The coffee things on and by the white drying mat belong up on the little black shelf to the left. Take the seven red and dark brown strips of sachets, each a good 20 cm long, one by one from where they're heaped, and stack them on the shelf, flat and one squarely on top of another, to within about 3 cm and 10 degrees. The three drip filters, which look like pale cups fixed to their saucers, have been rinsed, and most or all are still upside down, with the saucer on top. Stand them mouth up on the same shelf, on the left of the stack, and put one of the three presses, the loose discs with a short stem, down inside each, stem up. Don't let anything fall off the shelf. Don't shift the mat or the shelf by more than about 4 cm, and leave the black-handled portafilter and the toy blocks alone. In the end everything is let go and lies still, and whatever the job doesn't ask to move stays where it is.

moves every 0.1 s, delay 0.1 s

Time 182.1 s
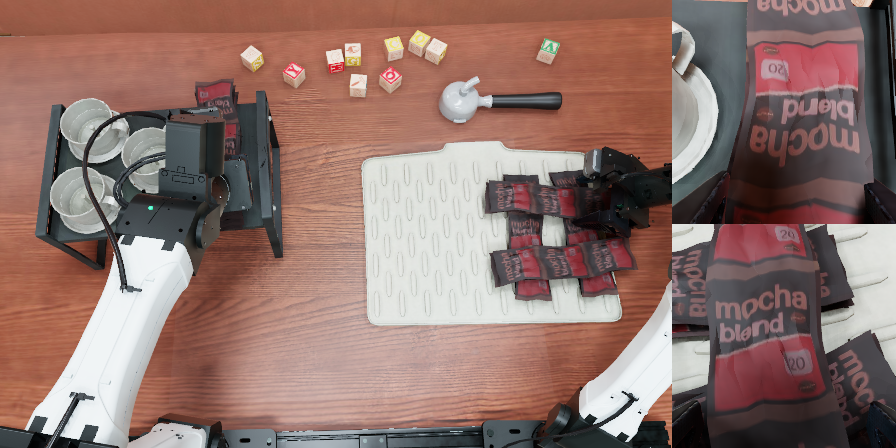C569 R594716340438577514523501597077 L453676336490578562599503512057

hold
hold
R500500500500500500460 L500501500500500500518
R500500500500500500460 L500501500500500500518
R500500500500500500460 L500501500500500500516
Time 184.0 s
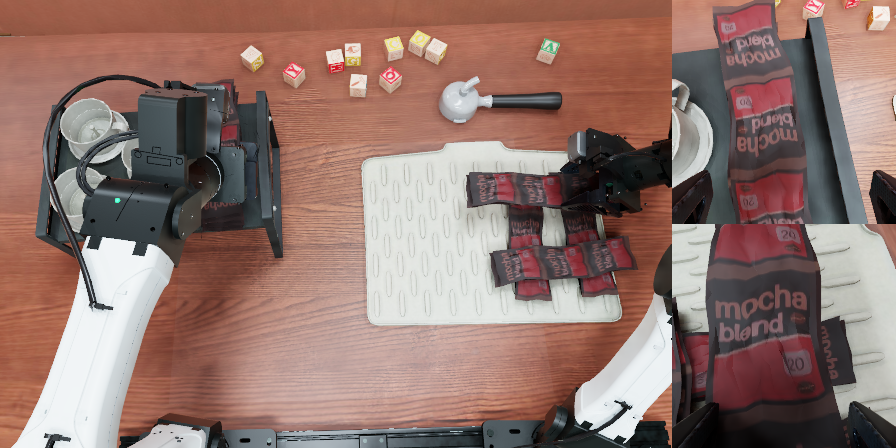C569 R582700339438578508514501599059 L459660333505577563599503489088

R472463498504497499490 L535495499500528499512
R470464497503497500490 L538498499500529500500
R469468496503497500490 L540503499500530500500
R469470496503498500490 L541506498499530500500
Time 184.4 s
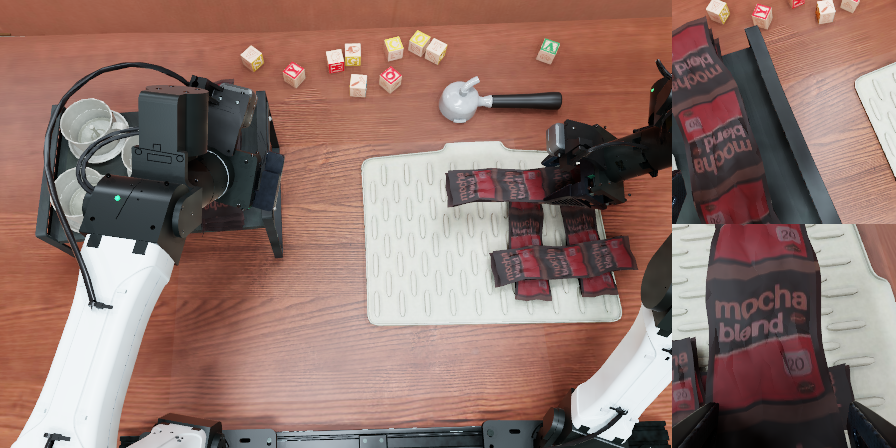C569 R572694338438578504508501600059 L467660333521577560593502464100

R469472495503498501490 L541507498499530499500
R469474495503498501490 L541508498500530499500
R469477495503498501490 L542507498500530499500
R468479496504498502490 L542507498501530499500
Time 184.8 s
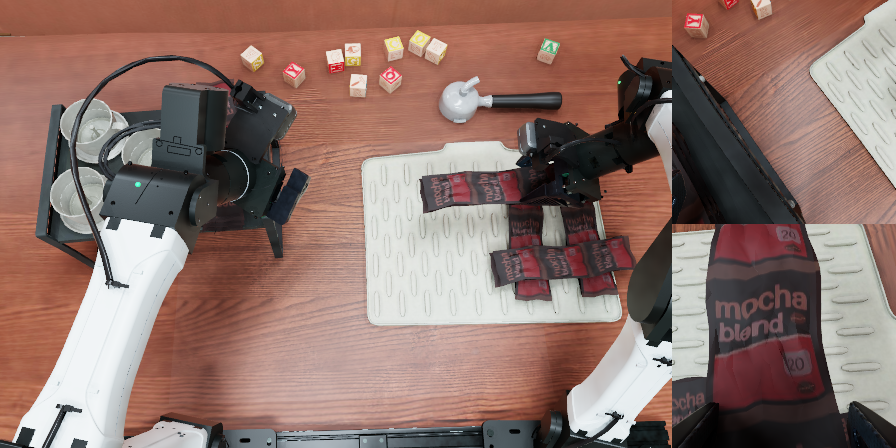C569 R561691336438579499503503600059 L477664332537578550580501440100

R469481497504498502490 L542507498501530499500
R469483496504499502490 L541507498501530498500
R470484497504499502490 L541507497501530498500
R470483496503499503490 L541508496500530498500
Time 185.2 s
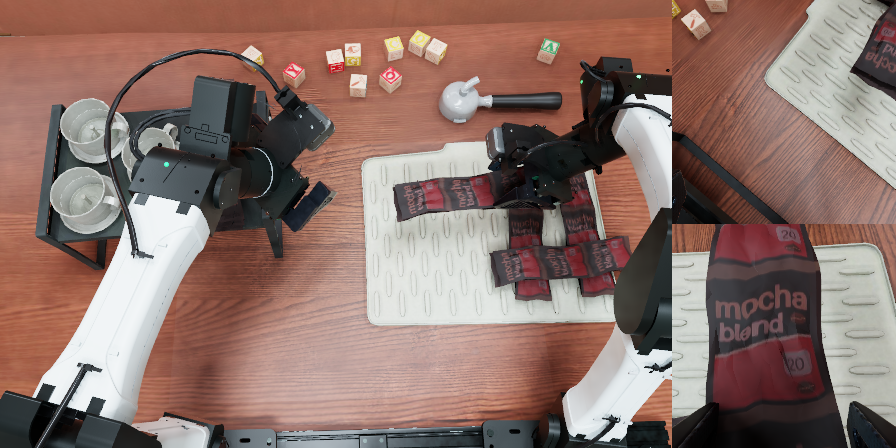C569 R551692335439579496499504600059 L488668332549579538560501420100

R471482497503499503490 L541509495500531498500
R472481497504499503490 L541509496500530498500
R472478497504500503490 L542511495501530498500
R473476497504500503490 L542513495501529497500
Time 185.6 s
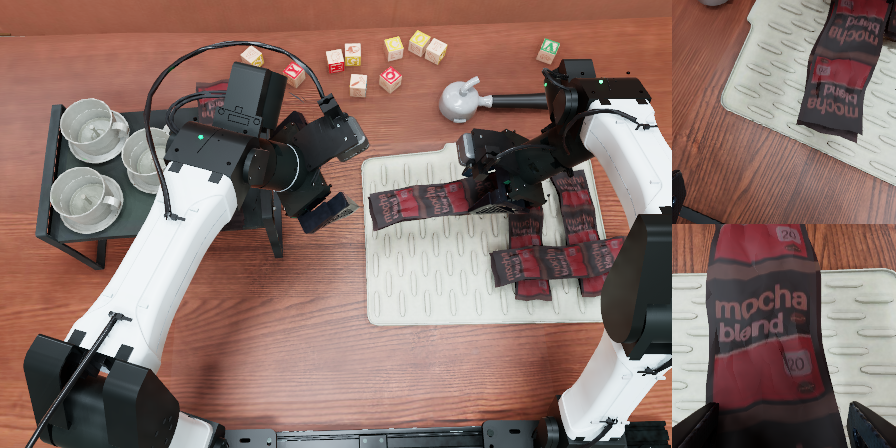C569 R541692333439579493495505600059 L500674331558579519532500405100

R481477499504501503490 L531508496501521497500
R485477499504502503490 L526510497500515497500
R487477500504502503490 L523511498500511498500
R486476499505501503490 L524513499500509498500
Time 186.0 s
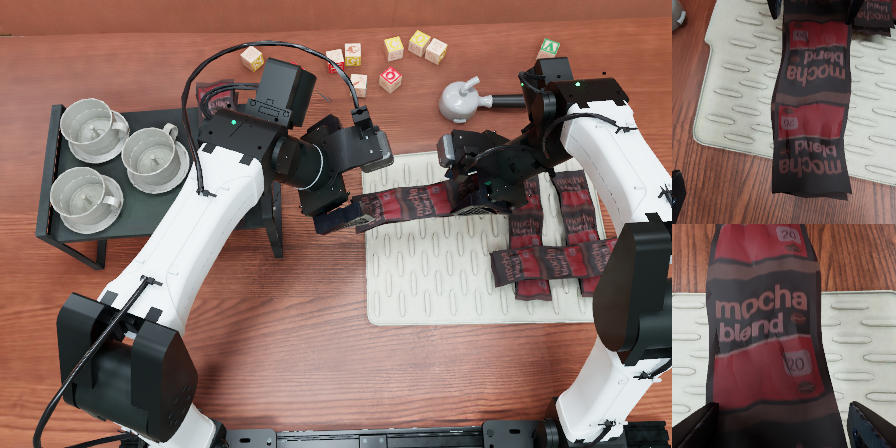C569 R537692332439579492495506600059 L505677330560579512519500402100

R487476500505501503490 L521513500500508498500
R490476501505501503490 L517512499499505498500
R492477501505501503490 L515513498498504498500
R493477502506501503490 L514515496496503499500
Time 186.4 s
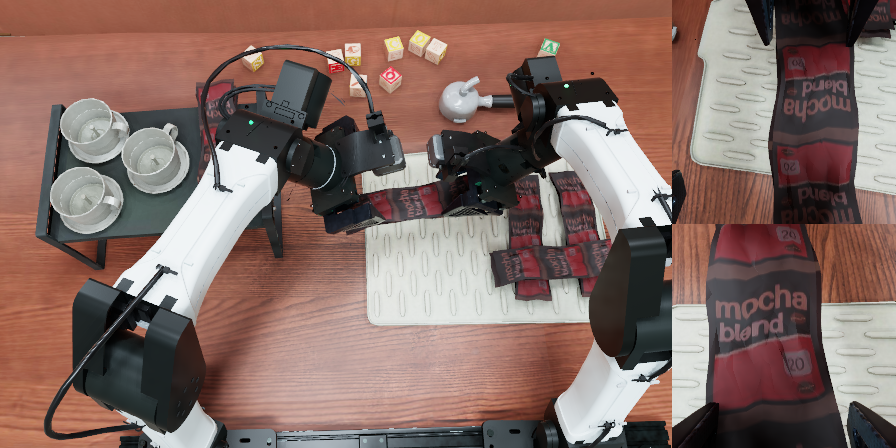C569 R534691331439579491495507600059 L509679331562578512515504401100

R493476502506501503490 L513519494495503500500
R494476502506501503490 L512520495495502500500
R494476502506501503490 L512519495495502500500
R495476503507500503490 L510517495495502500500
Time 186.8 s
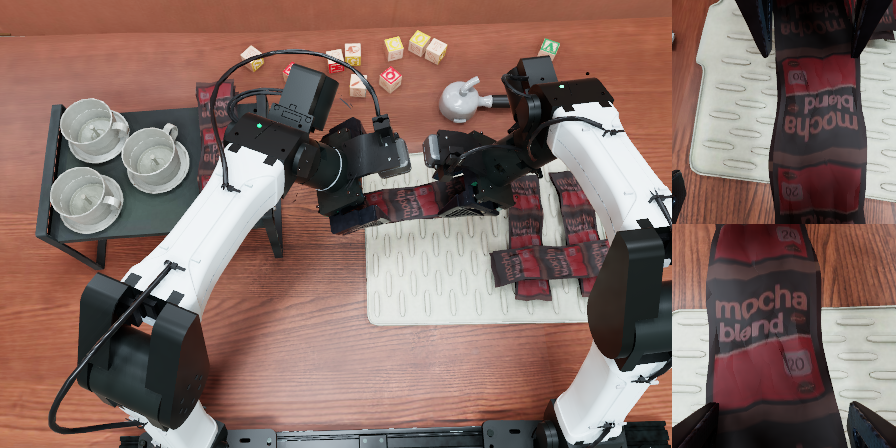C569 R533690331439579491496508600059 L510681331562578512514504401100

R495476503507500503490 L509515495495501500500
R496477504507500503490 L508513495495501500500
R497477504507500503490 L508512494495501500500
R497476504507501503490 L507511494495501500500
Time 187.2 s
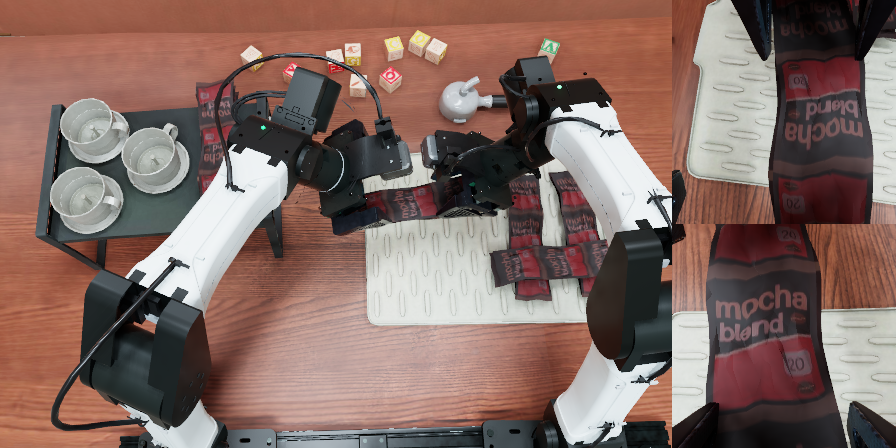C569 R532690331439579491495508600059 L511682331562578511513504401100

R497477504507501503490 L507511495495501500500
R497479504506500503490 L507510495495501500500
R497486503504500503490 L506509496495501500500
R498494503 L504504497497500499500
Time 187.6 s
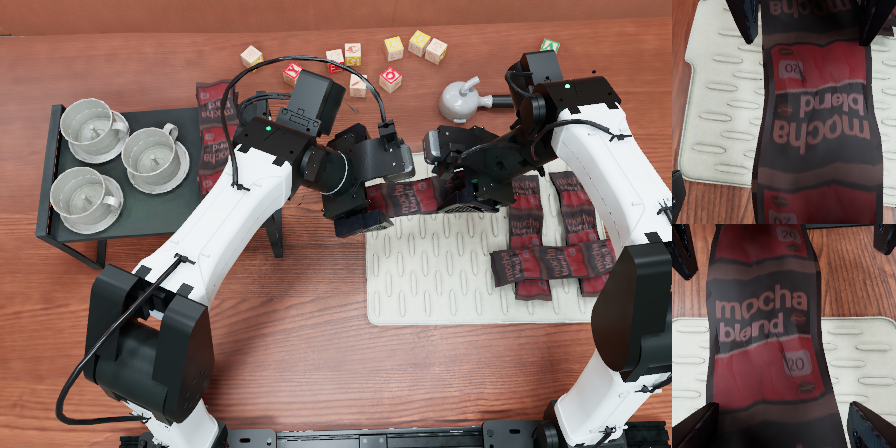C569 R532685331437578495496502600059 L512686330562578508513500401100

R500498501 L503500498
L501498499
hold
hold
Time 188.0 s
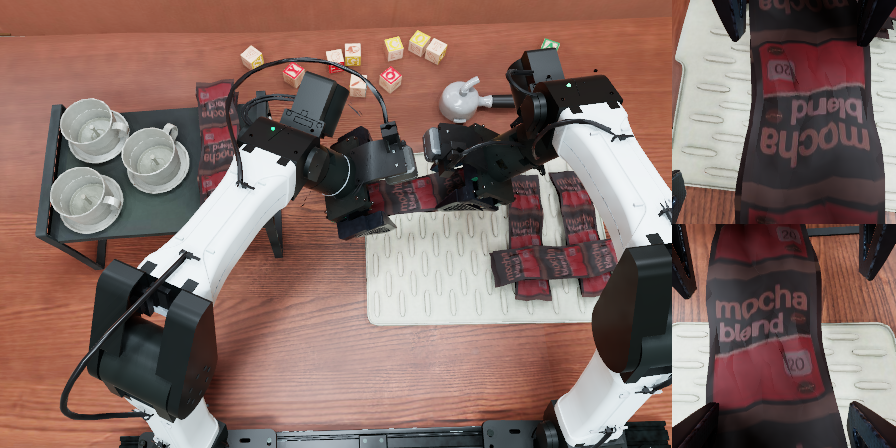C569 R531685331437577495496502600059 L513686330562578507513499401100

hold
L499499497500498499500
L499499495499496498500
L498498494499496499500
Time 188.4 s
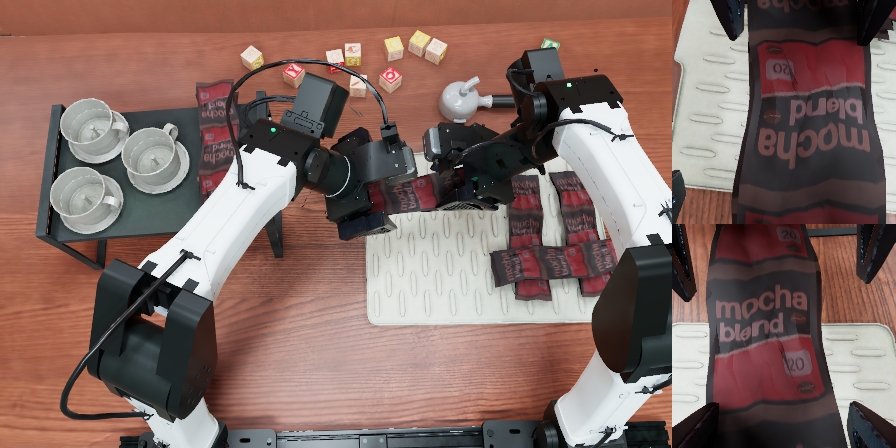C569 R531685332437577496496502600059 L512688329562578507514497401100

L499491496501497499500
L500487499503498498500
L500487500503499498500
L499489499503500499500
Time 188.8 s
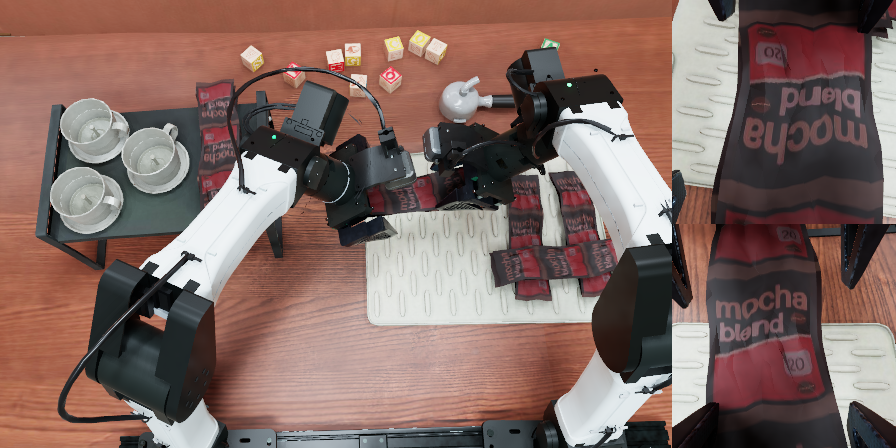C569 R531685332437577496496502600059 L512688329563578507517495402100

L499489499503500499500
L499490499
L499494500
hold
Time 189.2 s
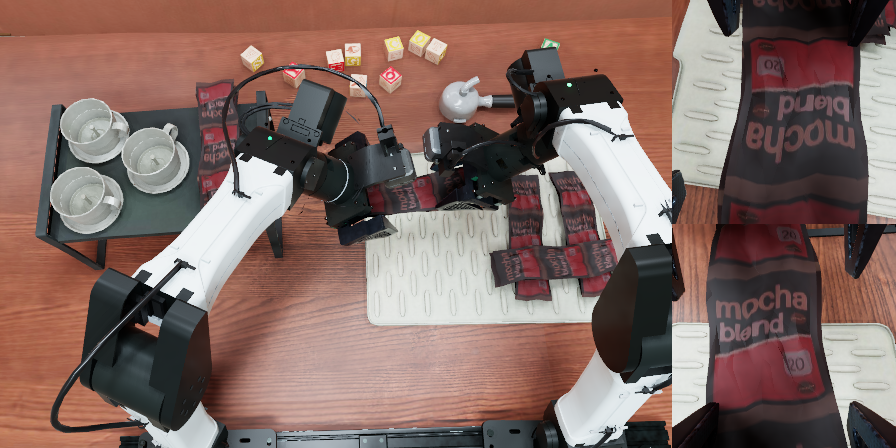C569 R531685332437577496496502600059 L512685328564577509517498401100

hold
hold
L500501500500500500460
L500502500500500500460
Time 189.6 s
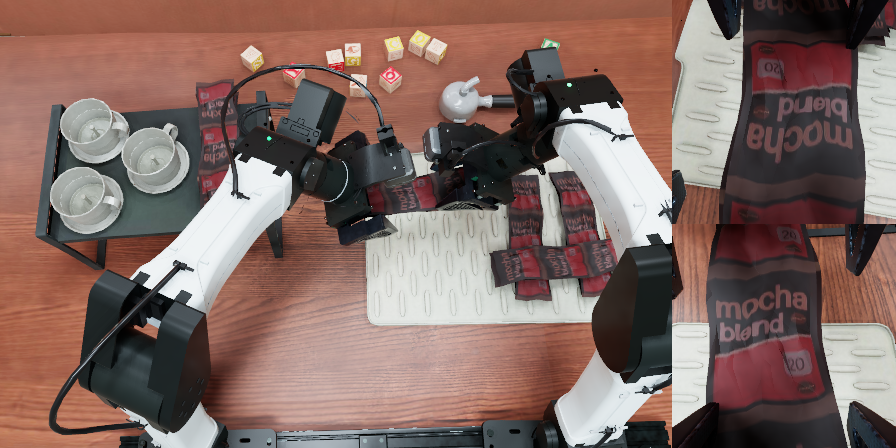C569 R531685332437577496496502600059 L512685328564577509517498401078

L500501500500500500460
L500501500500500500460
L500501499499500500460
L500501499499500500460
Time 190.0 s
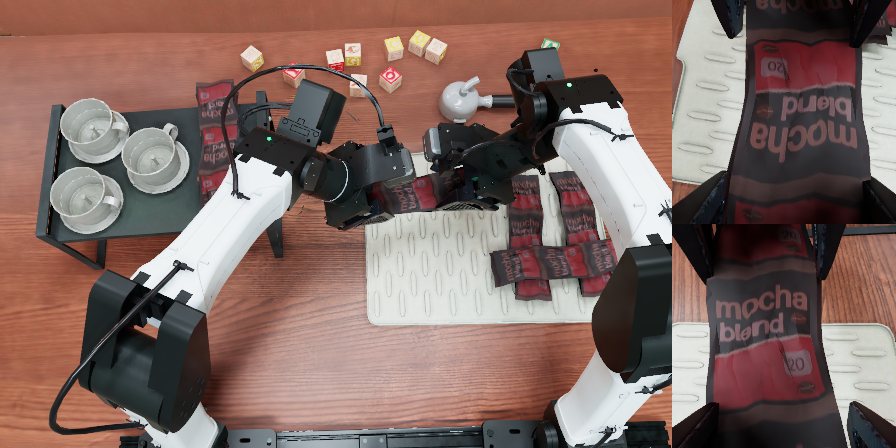C569 R531685331437577495495502600059 L512685329563577510517498401057

L500501499499500500460
R500500500500500500520
R500500500500500500520
R500500500500500500517
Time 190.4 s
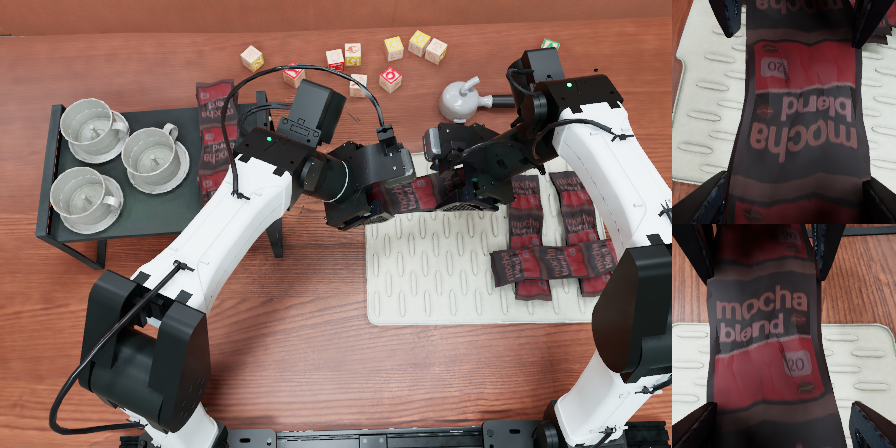C569 R531684332436577496495501600077 L512686328563577509517498402057

R501503500 L501498501
R501503500 L501498501
R501503499 L501498501
R504496500 L499496502501498499490
R508488500 L497494502501496499490
R515477500500502499500 L493490503501491500490
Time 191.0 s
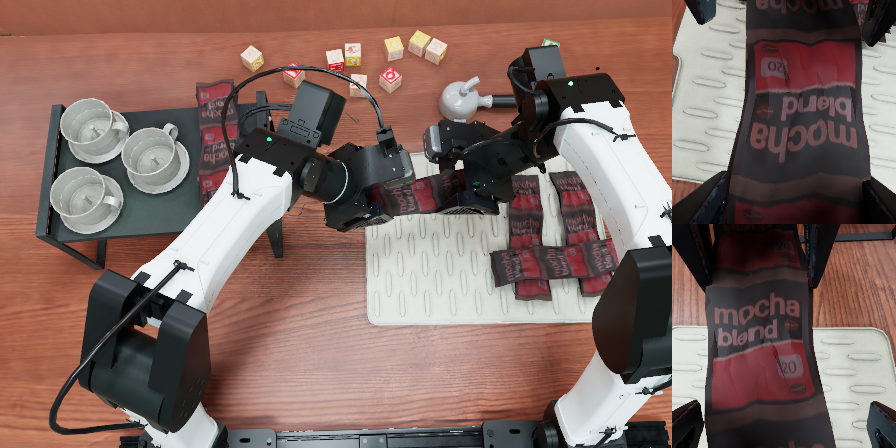C569 R531682332436577496495502600077 L512686328563577509518497402057

R522471500501505499500 L489485505501487500490
R525467500502506499500 L487481507503485500490
R528467497503510500500 L484480509503482501490
R531470495503514500500 L481482509502479501490
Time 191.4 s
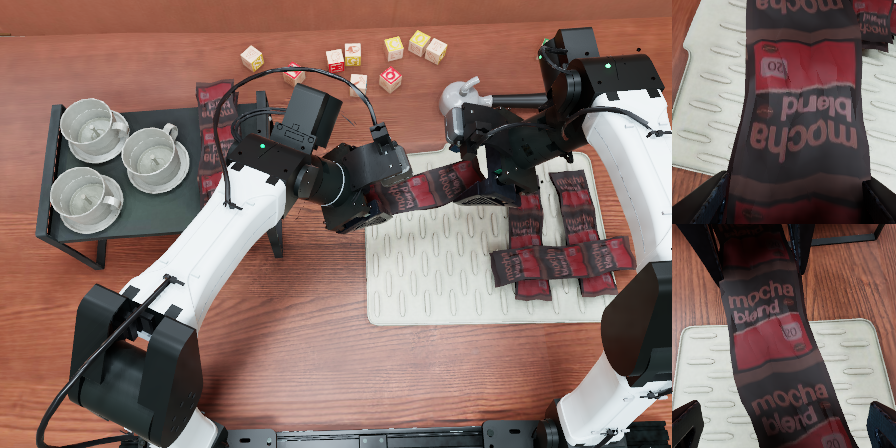C569 R538671332436577502503500600077 L510682328562577515528496404057

R528478493500514500500 L481485509502480502490
R529481490498516500500 L478484510501478502490
R531484489496518501500 L475484512502476502490
R526489490495516501500 L477486512502479502490
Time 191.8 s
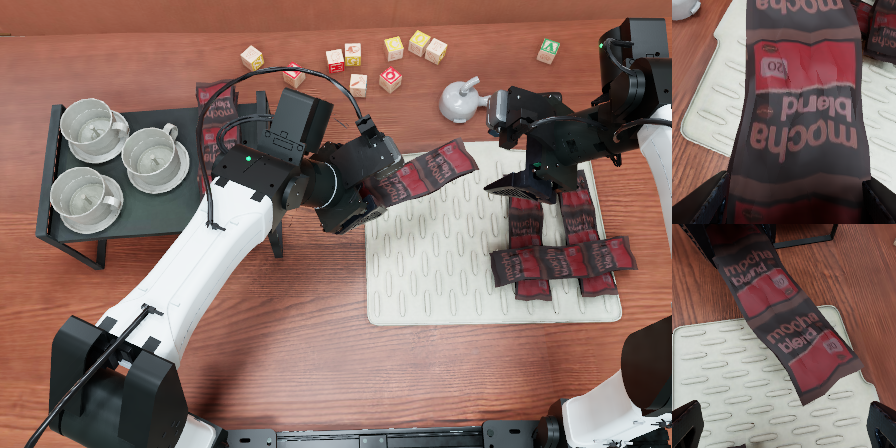C569 R550660331437576519522494597077 L506677328558577526546496411057

R528493488495518501500 L475485512502477502490
R532497487494520502500 L473484513502475502490
R540500486494523502500 L470483513502472503490
R542502486495523502500 L468481514503471503490
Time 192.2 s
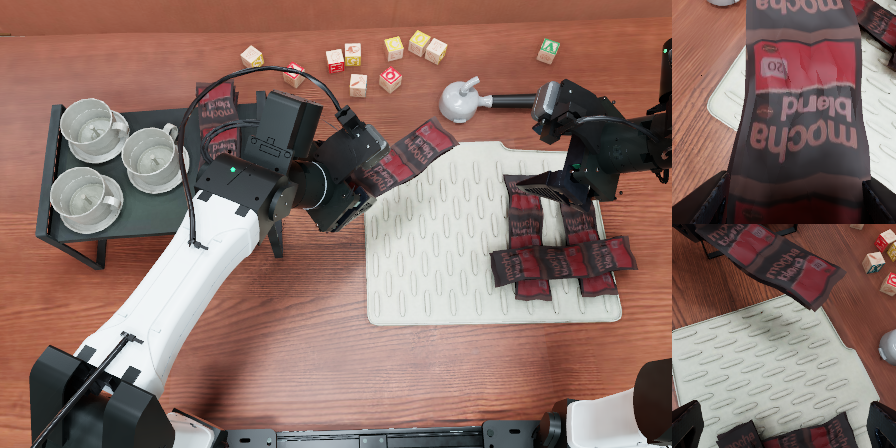C569 R560655328441575530540495592077 L501673329552578536561496421057

R542506486496523503500 L466483514502470503490
R542509487496523503500 L464485513502469503490
R541511487495522503500 L463486513502469503490
R541512487496522504500 L462485513502469503490
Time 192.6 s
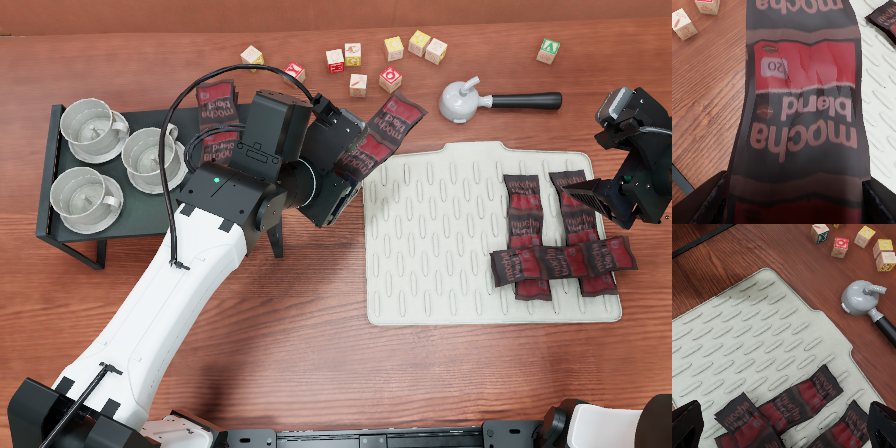C569 R574654325450574545562495578077 L495669331541578547578497438057

R541514487496522504500 L462486512502469503490
R541515487496522504500 L462484513503469503490
R539515487496521504500 L461481515504469503490
R540516487496521505500 L461479516505469503490
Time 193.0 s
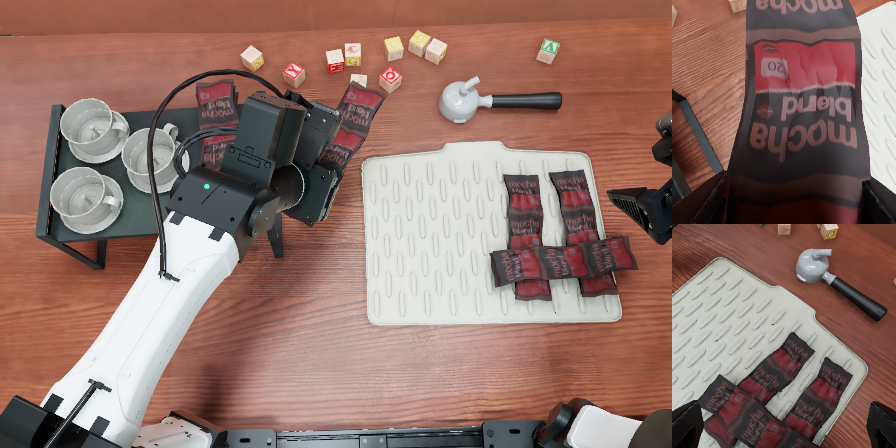C569 R589655322461573557579495561077 L487669331527581552591496459057

R540518486497521505500 L460476517507469503490
R538518487497520505500 L462475517508470503490
R524516490496514505500 L468477514508476503490
R520515491496512505500 L470477514508478503490
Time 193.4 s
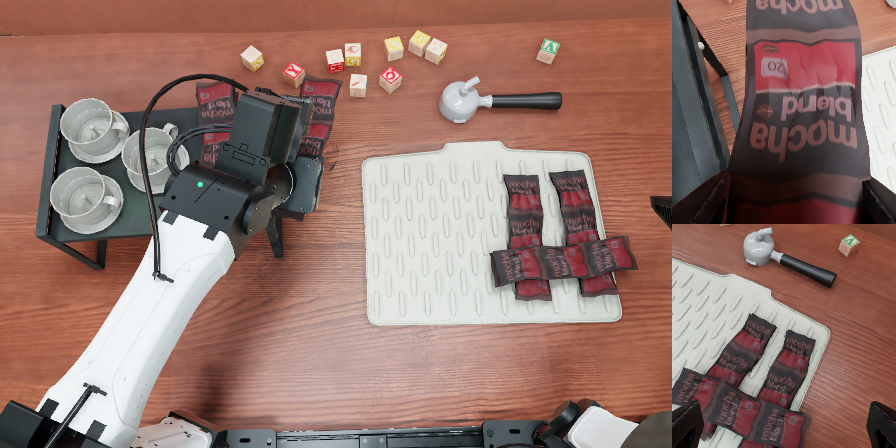C569 R602657318473572564590496542077 L480667333513582556598498480057

R520516491497512504500 L471478512507479503490
R521517491497512504500 L471479512507480503490
R517516491497510504500 L473480513507482503490
R514515492496509504500 L476483512507484503490
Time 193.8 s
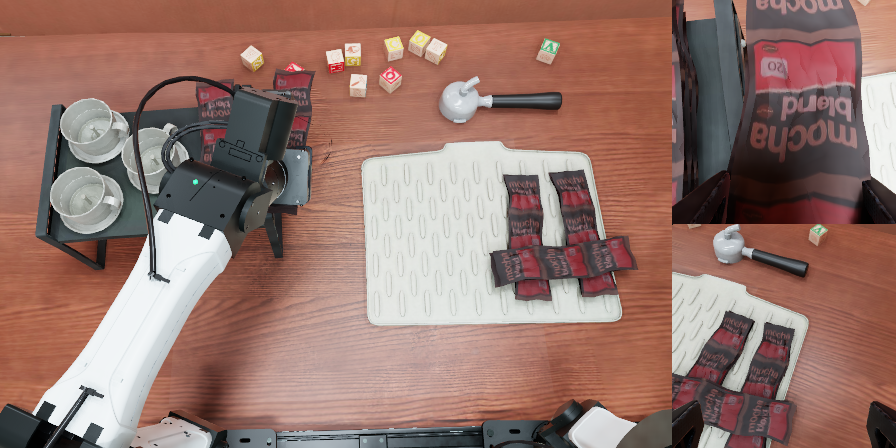C569 R609659317480571568595496532077 L475666334505581558600498494057

R511515493496508504500 L478484511507487503490
R510514494496507504500 L480485510506488504490
R509515493496506503500 L480485510506489504490
R510515493496506503500 L481485510506489504490
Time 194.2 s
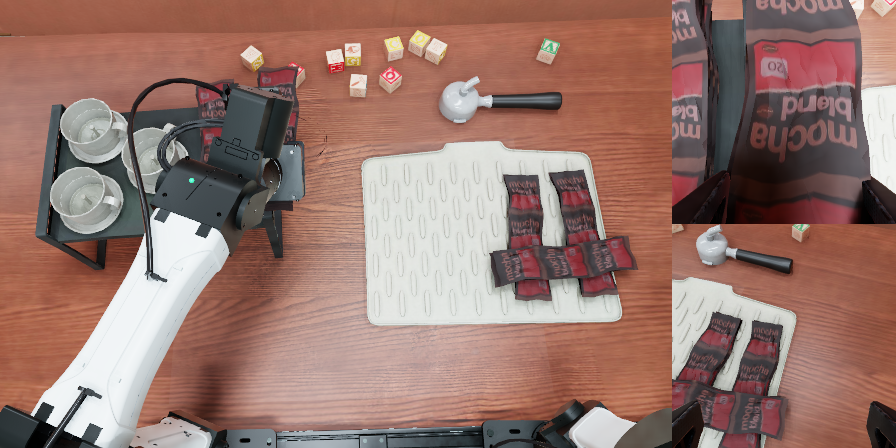C569 R612659316483570569596498526077 L473665334501581559600498500057

R510516493496506503500 L481485510506490504490
R508515494496505503500 L482485510505490504490
R505516494496504503500 L483486510505491504490
R503515495496503503500 L485486510506492504490
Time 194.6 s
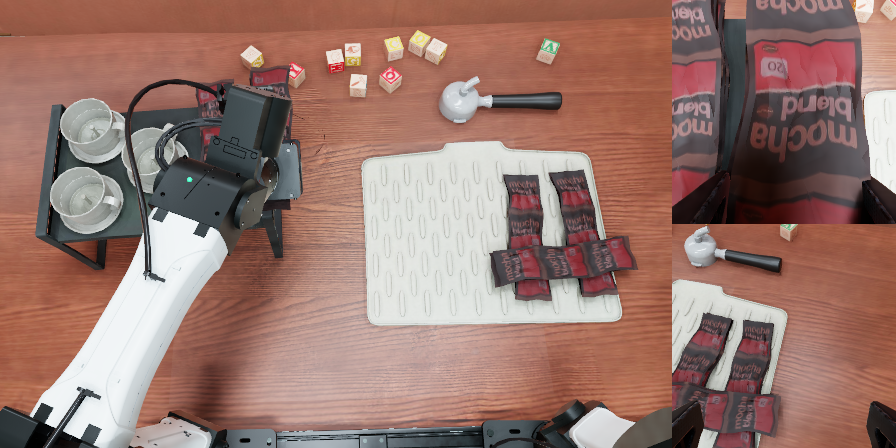C569 R614659316485570570597498523077 L472665334500581559600498503057

R502515495496502503500 L486488510505493504490
R502514496496502502500 L486489510505493504490
R502514496496502502500 L486489510505493504490
R502511497496502502500 L488491508504494504490
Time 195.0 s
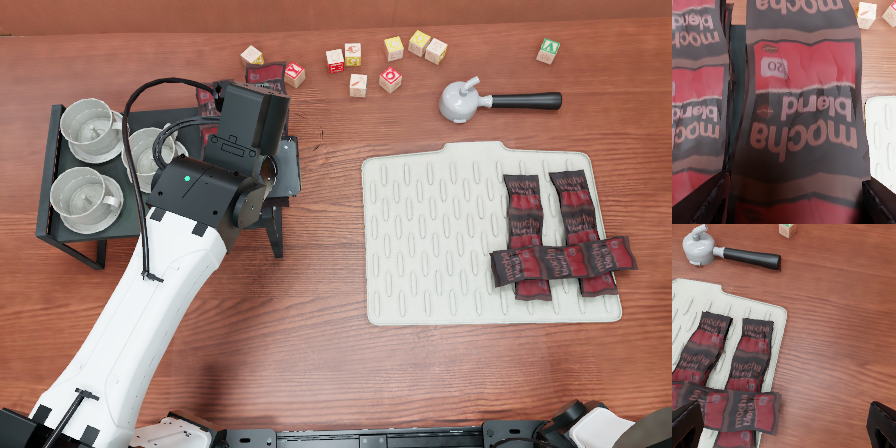C569 R615661315485571569598499522077 L471663335497580560600499506057

R502507498497501501500 L491495506503496504490
R501505499 L495498504502498503490
R500505499 L497500502
R500504499
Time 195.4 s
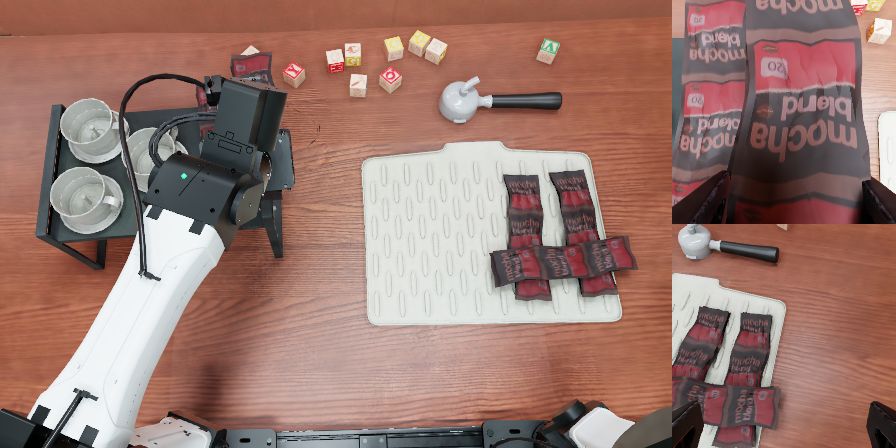C569 R615662315486572568598499521077 L468662336492578562600502510057

R500503500
hold
hold
hold
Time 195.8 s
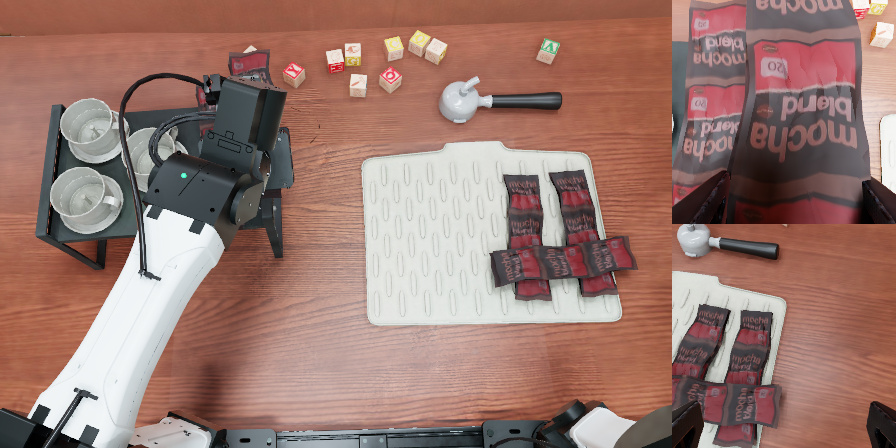C569 R615663315486572568598500520077 L468661337492578563599502510057

hold
L494503499
L488504498
L477508496498500500490
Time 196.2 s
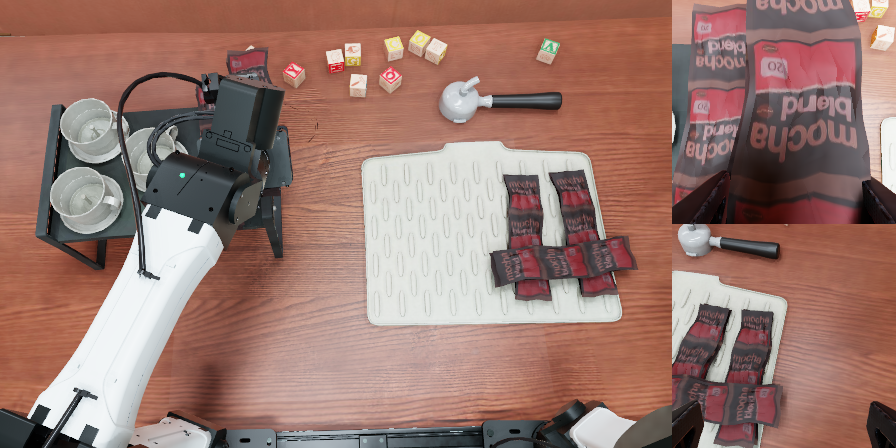C569 R615663315485572568598501520077 L466661338491577563599502512057

L472512492497502499490
L480507491499503499490
L487507490500504498490
L492508491500505498490
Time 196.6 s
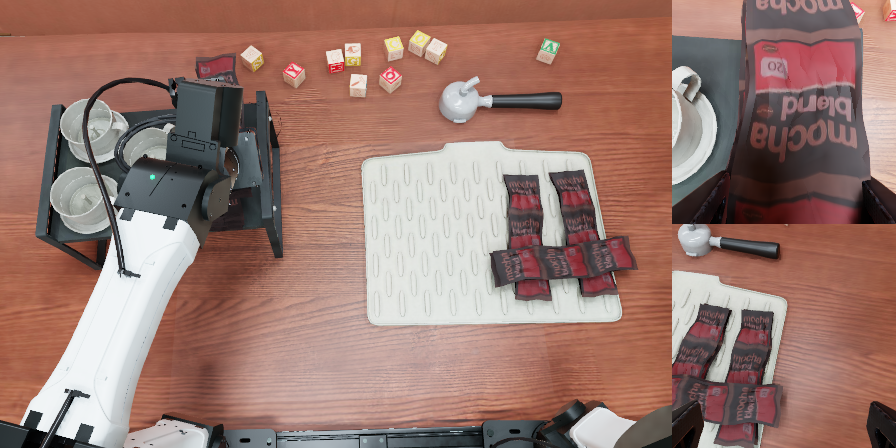C569 R615663315485572568598501520077 L457664338489577562599503514057

L490512490498504498490
L493510491498504499490
L499510492499504498490
L503509493500504498490
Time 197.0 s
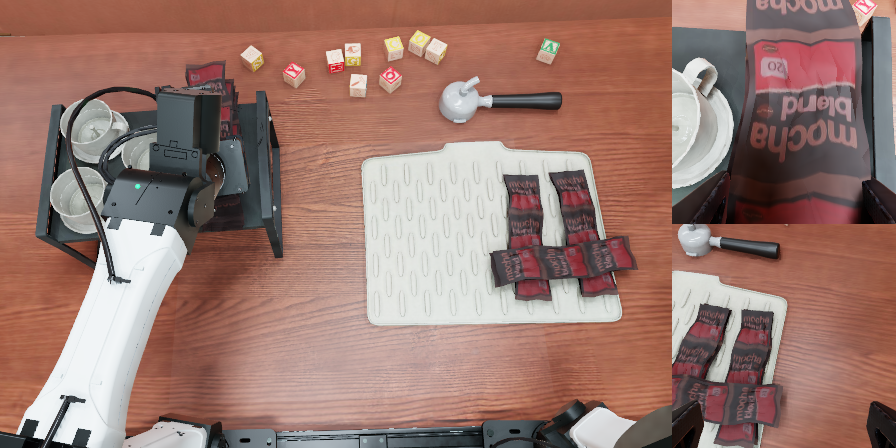C569 R615663315485572568598501520077 L453668337489578561599503514057

L504509493500504498490
L503510493500504498490
L503509493500503498490
L503509492499503498490
